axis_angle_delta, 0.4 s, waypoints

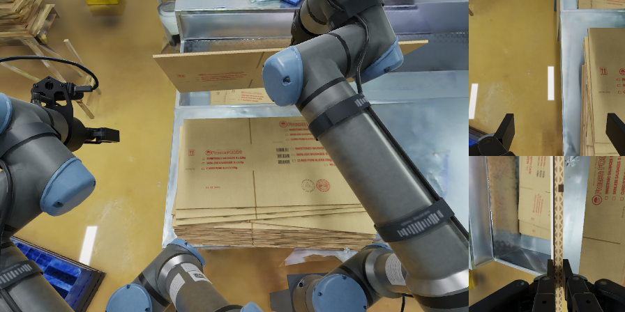R 576 -177 605, 52 3 -85, -85 -3 -53, 9. L 373 326 518, 47 1 -88, 1 -100 0, 87. Camera 10 2 1047, 49 -2 -87, -4 -100 0

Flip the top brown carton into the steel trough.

right position: 12.1 2.1 -3.4; rotation: 0.27 -0.95 -0.13 2.5; gripper: 0.0
